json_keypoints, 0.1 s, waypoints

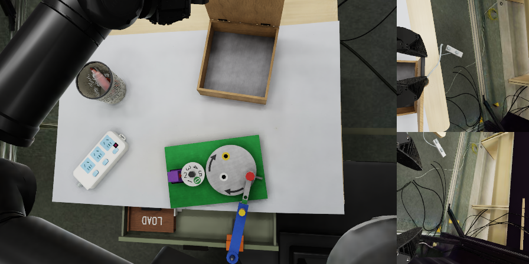R 486 -335 195, 79 22 -57, 27 -96 0, 92. L 514 315 268, 55 -9 -83, -16 -99 0, 32. Camera 147 216 865, 10 17 -98, 3 -99 -17
{"right": {"points": [391.1, -362.0, 263.6, 470.8, -281.0, 195.3, 501.2, -389.2, 195.1]}, "left": {"points": [448.2, 326.4, 367.7, 509.9, 289.8, 268.1, 518.2, 341.0, 267.9]}}

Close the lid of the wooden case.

{"left": {"points": [368.2, 339.3, 336.7, 450.7, 306.0, 254.0, 457.0, 343.3, 253.9]}}
